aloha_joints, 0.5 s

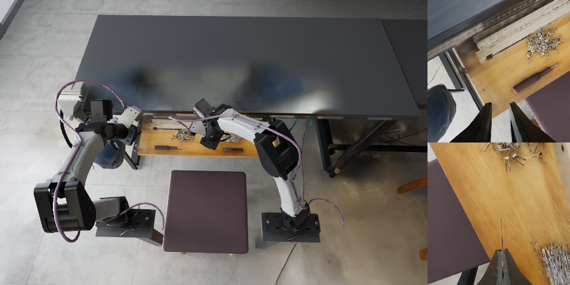R joints 44 121 90 -50 -5 -25, 306 3 57, 7 18 -98, 93 -36 0, 0. L joints 5 72 50 -38 20 30, 305 281 151, 49 -30 -82, -51 -86 1, 16. Camera -160 -33 977, 46 2 -89, 3 -100 -1
[0.090, 1.249, 0.865, -0.669, 0.347, 0.529, 0.18, 0.762, 2.108, 1.578, -0.869, -0.079, -0.430, 0.00]

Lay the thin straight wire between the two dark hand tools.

[0.090, 1.249, 0.865, -0.669, 0.347, 0.529, 0.18, 0.801, 2.215, 1.642, -0.863, -0.075, -0.436, 0.00]
